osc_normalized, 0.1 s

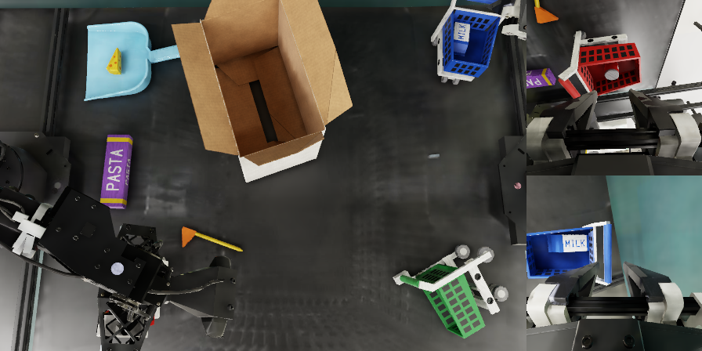R 296 -345 151, 39 26 -88, 92 -20 35, 33. L -173 213 158, -8 33 -94, -99 4 10, 42. Camera -165 8 802, 24 3 -97, 1 -100 -3

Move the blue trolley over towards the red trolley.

[0.001, 0.002, -0.009, 0.000, 0.000, 0.000, 0.04, 0.000, 0.000, 0.000, 0.000, 0.000, 0.000, -0.26]
